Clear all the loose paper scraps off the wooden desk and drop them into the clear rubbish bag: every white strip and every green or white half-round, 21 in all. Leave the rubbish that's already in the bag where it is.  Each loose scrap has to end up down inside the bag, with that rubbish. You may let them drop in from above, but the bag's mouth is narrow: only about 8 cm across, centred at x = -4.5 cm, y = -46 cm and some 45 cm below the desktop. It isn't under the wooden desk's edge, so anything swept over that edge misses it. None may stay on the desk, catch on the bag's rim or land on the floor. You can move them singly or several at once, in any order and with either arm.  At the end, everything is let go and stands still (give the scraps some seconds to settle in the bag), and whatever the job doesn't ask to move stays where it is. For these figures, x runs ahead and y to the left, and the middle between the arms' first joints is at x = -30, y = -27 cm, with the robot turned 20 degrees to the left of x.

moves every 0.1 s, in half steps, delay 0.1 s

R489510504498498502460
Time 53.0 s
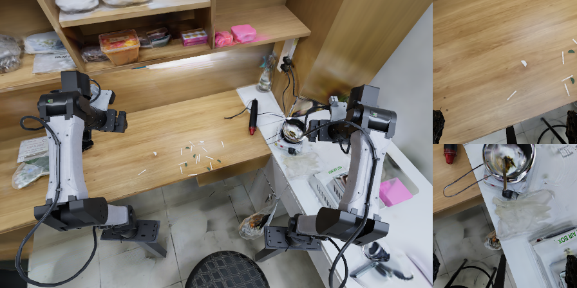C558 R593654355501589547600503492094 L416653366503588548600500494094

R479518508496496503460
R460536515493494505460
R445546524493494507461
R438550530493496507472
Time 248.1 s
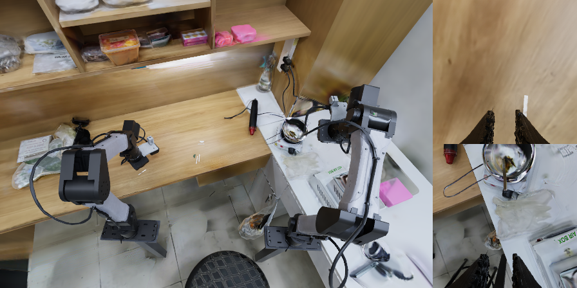C558 R593654356501589546600503492020 L423724364499599514566511425019

L500502490
L499502494
hold
hold
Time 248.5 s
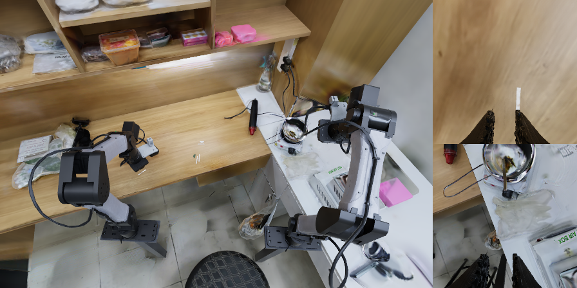C558 R593654356501589546600503492020 L423724363499599512566510425019

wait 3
L501518494492500499500
L501538486484500499500
L500548480478500500500
L500556476474500501500
L500546480480500500500
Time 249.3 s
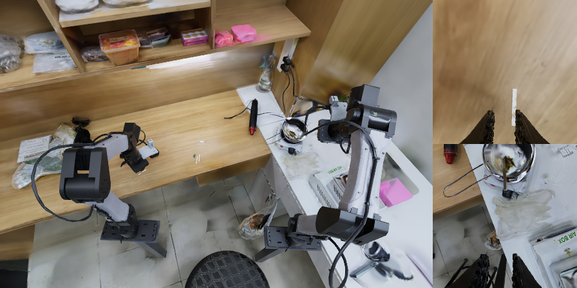C558 R593654356501589546600503492020 L423728361499600505566504425019

L501536484484500499500
L499530486486500501500
L499532484486500501500
L499530486486500501500
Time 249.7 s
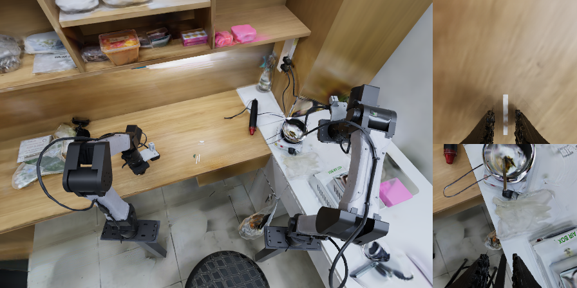C558 R593654356501589546600503492020 L423731359499600500566501425019

L501530486486500501500
L501532484486500501492
L501532484486500501492
L501534482486500499492
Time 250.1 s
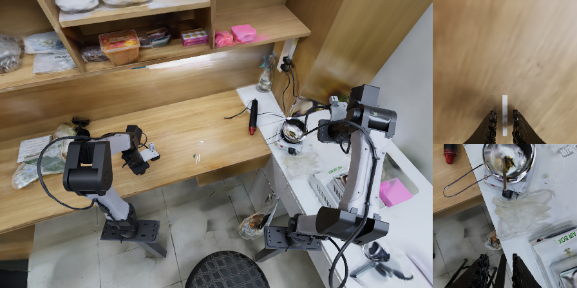C558 R593654356501589546600503492020 L423731360499600500566501425012

L501534482486500499495
L501534482484500499492
L502536479484500499500
L503524485490500500500
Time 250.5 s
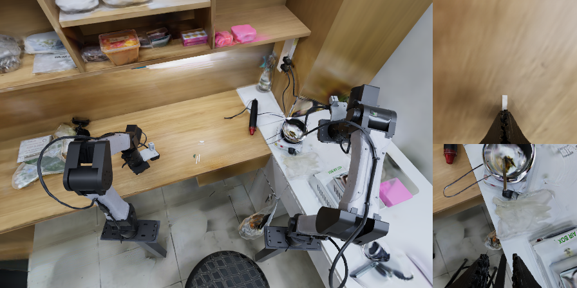C558 R593654356501589546600503492020 L422731360499600500566501425002

L502514491494500499500
L504494501504500499500
L504472513516502499500
L504450524524500500500
L504434534533502500500
L504458524522502498500
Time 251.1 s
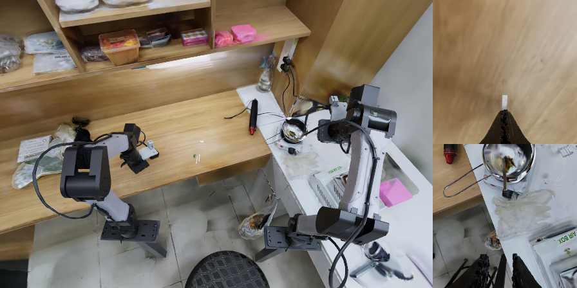C558 R593654356501589546600503492020 L422724362499599511566509425002

L504484511508500499500
L505504505
L505506503
L505506503
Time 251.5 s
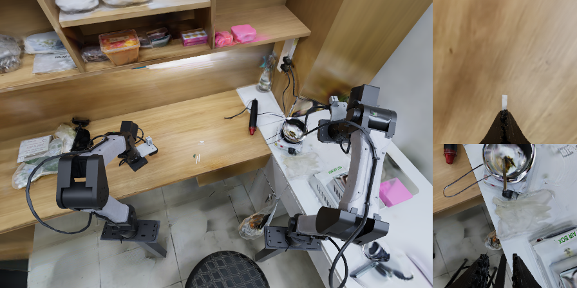C558 R593654356501589546600503492020 L422722363499599516566513426002

L505506503
L505506503
L505506503
L505506503
L503502504
L503500506
L503498506
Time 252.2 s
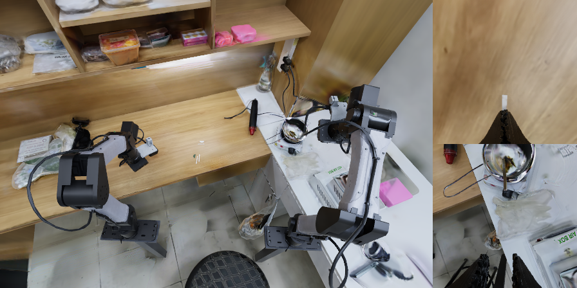C558 R593654356501589546600503492020 L422723363499599514566511426002

L503498506
L501496506
L501496506
L506496511504502499499
L521492525504508499499
L543486545506514499499
L573480566508522499499
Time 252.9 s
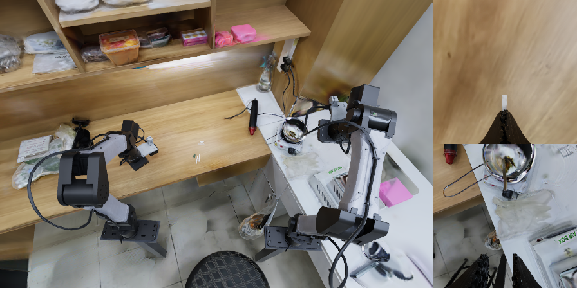C558 R593654356501589546600503492020 L425722366499599515563512423002

L604476579509528496499
L635474583511532496499
L667474579511536494499
L699476565511540492499
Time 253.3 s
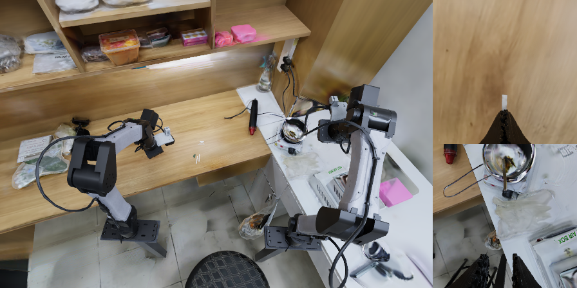C558 R593654356501589546600503492020 L446717381505597522546517413002

L726482546511542492499
L749488517508544490499
L765494484506546489499
L773500448506546489499
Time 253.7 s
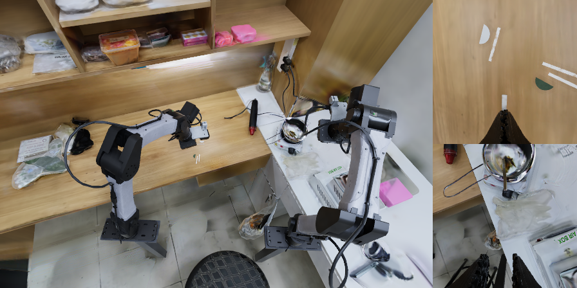C558 R593654356501589546600503492020 L489714387518595526519522404002

L769506412504544487499
L756512378504542487499
L735516353502540487499
L706520338500538488499
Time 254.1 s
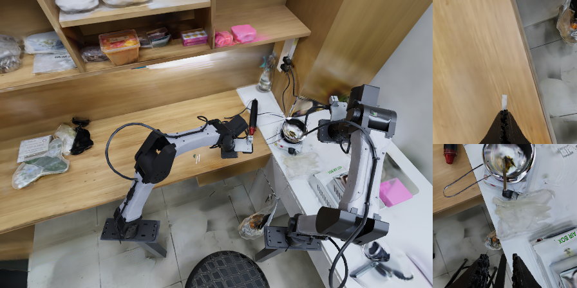C558 R593654356501589546600503492020 L536715368532592522492525404002

L675522336498532490499
L640524342498528490499
L607522362499522492500
L574520393497514494500
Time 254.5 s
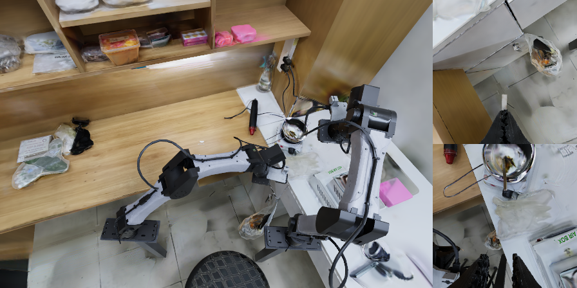C558 R593654356501589546600503492020 L563718339542590514472527408002

L547514434497506496500
L520512478
L505510503
L500510510
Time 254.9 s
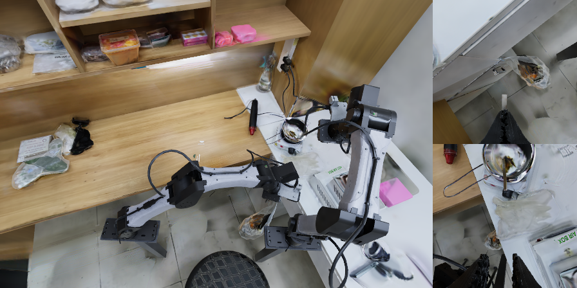C558 R593654356501589546600503492020 L569718330544589511468527409002

L502510510
L502510510
L502510510
L500510510
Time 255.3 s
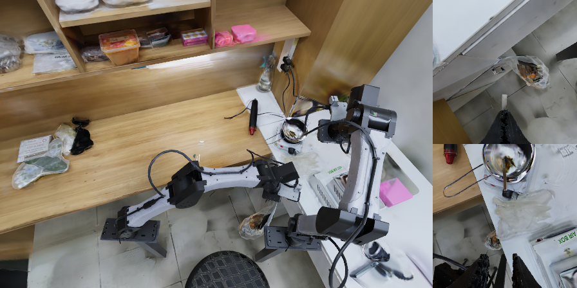C558 R593654356501589546600503492020 L569719330544589511469526409002

L502506510
L501502508
L503500504
hold
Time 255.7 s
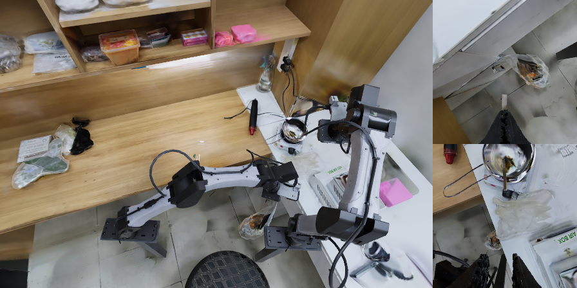C558 R593654356501589546600503492020 L569720331543590511470525408002

L502498502
L502498502
L502498500
L502498500
L502498502
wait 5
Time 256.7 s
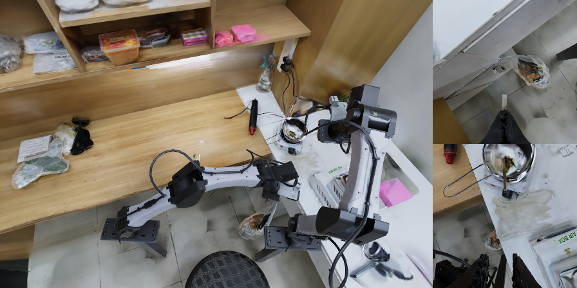C558 R593654356501589546600503492020 L569720331544589511470526408002

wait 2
L500500498500502500514
L500500498500502500514
L500500498500502500511
L498500498
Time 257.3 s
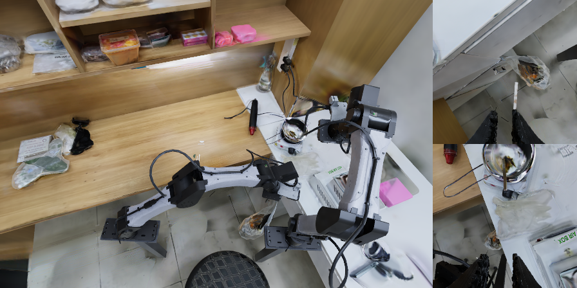C558 R593654356501589546600503492020 L569719331544589511470526408015

hold
hold
hold
hold
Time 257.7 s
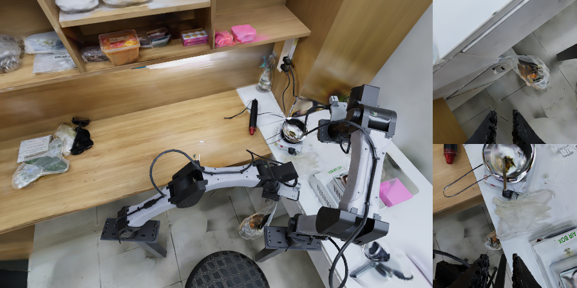C558 R593654356501589546600503492020 L569720331543589511470526408015

L500496500
L500496500
L500494500
L500494500
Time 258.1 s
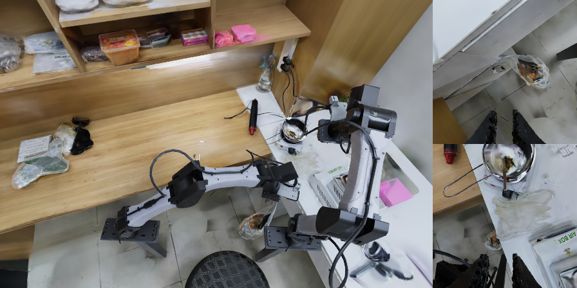C558 R593654356501589546600503492020 L569720331543590511470526408015

L500494500
L502494500
L502494500
L493496518502498502500
L467500563503492508500
L426506629503486516500
L369512695501478526500
L309516736498472535500
L345506663497480529500
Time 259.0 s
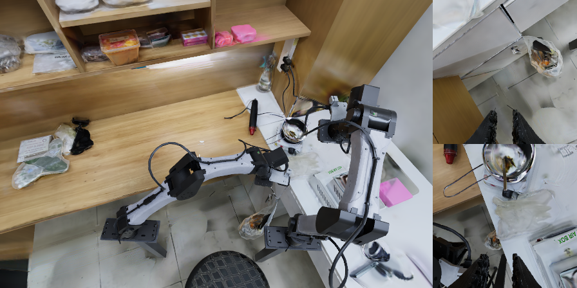C558 R593654356501589546600503492020 L555724358534593517478525406015

L325496642493484530500
L303484623489486530500
L262482621484484533500
L312482585485488527500
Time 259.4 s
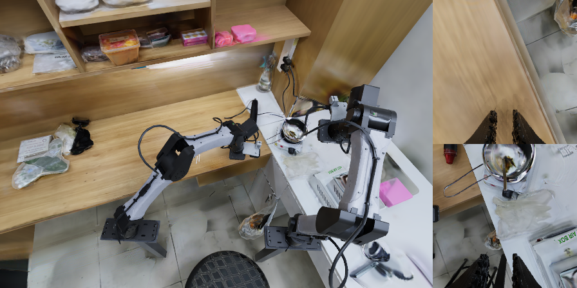C558 R593654356501589546600503492020 L525726385519597517488520403015

L306484572482486526500
L320486539478492522500
L338484513477496520500
L370480501481496516500
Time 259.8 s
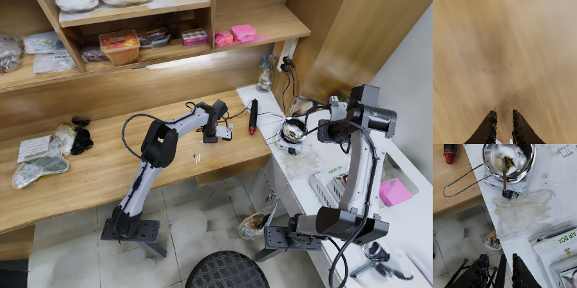C558 R593654356501589546600503492020 L496727400507599512498512401015

L421478488486498511500
L467478476489504506500
L494480465489506506500
L498482466491506506500
